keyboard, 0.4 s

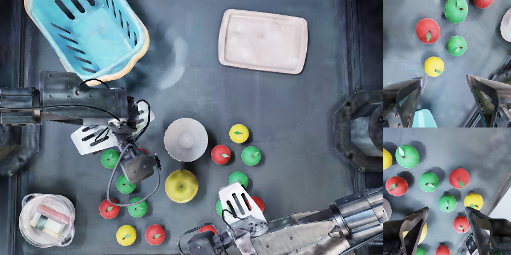R 104 617 -139, -2 100 -1, 43 0 -90, 61. L -170 618 25, -27 95 -17, -82 -32 -47, 62. Camera 719, 0 100 7, 100 0 0

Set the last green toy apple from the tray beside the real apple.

R> d83 r60 w34 q2 L> a64 r56 s3 i10 q36 l7
